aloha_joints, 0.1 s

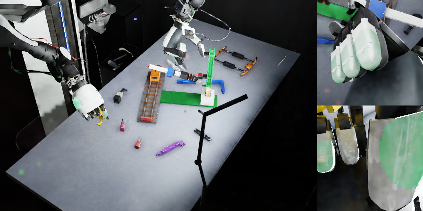R joints -48 -40 20 -92 -63 87, 289 -192 87, 23 68 -70, -83 51 22, 45, tips 33 107 74, 35 38 80, 22 75 8, 38 73 -4, 53 71 -16. L joints 1 -60 72 -32 79 -150, 465 161 162, 60 23 -77, -56 -56 -60, 66, tips 23 -118 81, 24 -27 84, 19 -74 16, 36 -73 4, 52 -73 -7. Camera 999 -866 1044, -40 59 -70, 83 56 0
[0.015, -1.041, 1.258, -0.562, 1.379, -2.626, 0.70, 0.023, -0.118, 0.081, 0.024, -0.027, 0.084, 0.019, -0.074, 0.016, 0.036, -0.073, 0.004, 0.052, -0.073, -0.007, -0.839, -0.690, 0.348, -1.605, -1.099, 1.517, 0.47, 0.033, 0.107, 0.074, 0.035, 0.038, 0.080, 0.022, 0.075, 0.008, 0.038, 0.073, -0.004, 0.053, 0.071, -0.016]

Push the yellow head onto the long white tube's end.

[0.015, -1.041, 1.258, -0.562, 1.379, -2.626, 0.76, 0.023, -0.118, 0.081, 0.024, -0.027, 0.084, 0.019, -0.074, 0.016, 0.036, -0.073, 0.004, 0.052, -0.073, -0.007, -0.657, -0.659, 0.349, -1.326, -1.043, 1.382, 0.29, 0.033, 0.107, 0.074, 0.035, 0.038, 0.080, 0.022, 0.075, 0.008, 0.038, 0.073, -0.004, 0.053, 0.071, -0.016]
